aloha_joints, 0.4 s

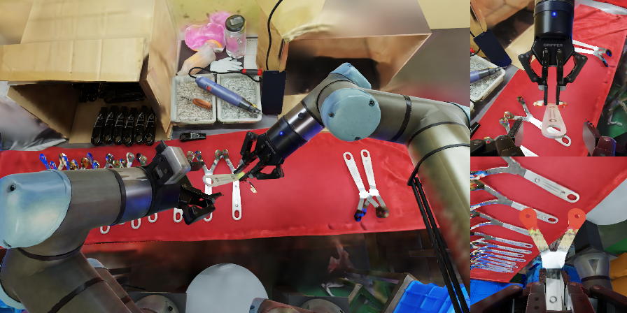R joints 78 -87 111 -73 -56 213, 364 -8 207, -42 66 -62, -85 -53 0, 18. L joints 49 -131 139 -135 -100 194, 320 63 290, 33 -52 -79, -84 -54 0, 71. Camera 177 -1 788, 37 2 -93, 2 -100 -1
[0.858, -2.295, 2.427, -2.354, -1.739, 3.384, 0.81, 1.360, -1.510, 1.934, -1.281, -0.975, 3.724, 0.21]

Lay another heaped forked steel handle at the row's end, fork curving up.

[0.867, -2.293, 2.432, -2.367, -1.750, 3.386, 0.32, 1.360, -1.510, 1.934, -1.281, -0.975, 3.724, 0.00]
